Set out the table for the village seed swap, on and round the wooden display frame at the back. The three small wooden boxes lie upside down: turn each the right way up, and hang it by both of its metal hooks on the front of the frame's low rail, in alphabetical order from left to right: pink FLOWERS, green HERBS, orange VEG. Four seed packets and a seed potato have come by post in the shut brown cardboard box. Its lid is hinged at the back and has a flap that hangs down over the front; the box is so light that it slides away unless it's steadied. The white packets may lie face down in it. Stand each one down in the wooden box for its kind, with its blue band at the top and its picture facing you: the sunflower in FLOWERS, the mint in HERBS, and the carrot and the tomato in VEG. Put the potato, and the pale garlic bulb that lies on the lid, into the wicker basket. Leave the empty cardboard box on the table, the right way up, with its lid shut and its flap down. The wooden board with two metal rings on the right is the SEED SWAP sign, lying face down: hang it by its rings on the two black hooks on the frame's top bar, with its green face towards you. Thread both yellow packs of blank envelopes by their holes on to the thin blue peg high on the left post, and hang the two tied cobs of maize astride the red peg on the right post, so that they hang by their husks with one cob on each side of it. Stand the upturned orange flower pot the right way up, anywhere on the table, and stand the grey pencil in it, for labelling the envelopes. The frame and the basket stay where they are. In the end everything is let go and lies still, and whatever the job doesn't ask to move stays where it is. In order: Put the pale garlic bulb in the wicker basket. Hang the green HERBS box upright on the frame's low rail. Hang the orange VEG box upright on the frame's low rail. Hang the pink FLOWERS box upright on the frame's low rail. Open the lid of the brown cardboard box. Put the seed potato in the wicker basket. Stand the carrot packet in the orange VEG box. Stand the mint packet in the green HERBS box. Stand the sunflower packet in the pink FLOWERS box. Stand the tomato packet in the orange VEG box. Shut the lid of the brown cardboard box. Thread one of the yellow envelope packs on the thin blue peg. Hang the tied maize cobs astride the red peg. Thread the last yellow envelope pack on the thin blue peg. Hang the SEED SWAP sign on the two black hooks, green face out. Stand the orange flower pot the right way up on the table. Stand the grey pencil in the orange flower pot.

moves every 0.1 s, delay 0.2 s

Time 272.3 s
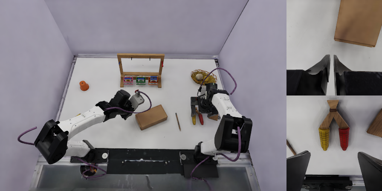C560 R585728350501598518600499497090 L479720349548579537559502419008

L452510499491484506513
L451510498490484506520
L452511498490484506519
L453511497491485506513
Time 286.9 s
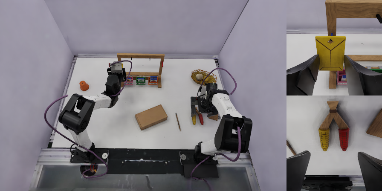C560 R585728350501598518600499497090 L458696413499502600600499501049

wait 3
L500501501
hold
L500501502
L500501502
L500501503
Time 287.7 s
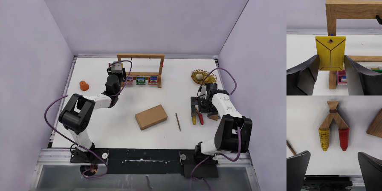C560 R585728350501598518600499497090 L459696413499502600600499501049

L500500503
L501499503
L501499503
L501499503
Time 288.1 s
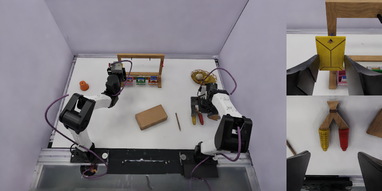C560 R585728350501598518600499497090 L458697414499502600600499501049

L500500503
L500500503
L500500503
L501499503
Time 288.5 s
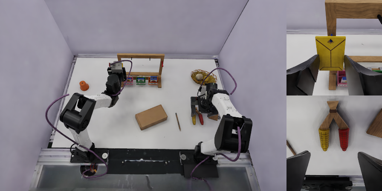C560 R585728350501598518600499497090 L458697414499502600600499501049

L501499503
L501499503
L501500503
L501500502
